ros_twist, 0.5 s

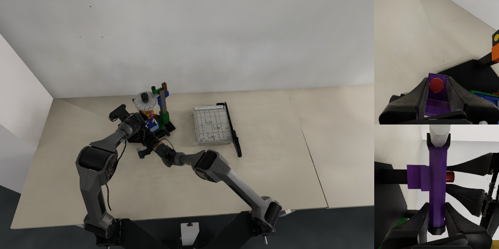R 436 204 64, 75 67 1, -1 0 100, 22. L 442 262 86, 44 40 -81, 68 -73 1, 27. Camera -130 5 992, 53 -3 -85, -6 -100 0

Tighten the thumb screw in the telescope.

right_twist: {linear: {x: 0.000, y: 0.000, z: 0.000}, angular: {x: 0.00, y: 0.00, z: 0.00}}
right_gripper: {position: 0.000}
left_twist: {linear: {x: 0.003, y: 0.000, z: -0.001}, angular: {x: -0.01, y: 0.00, z: 0.01}}
left_gripper: {position: 0.006}
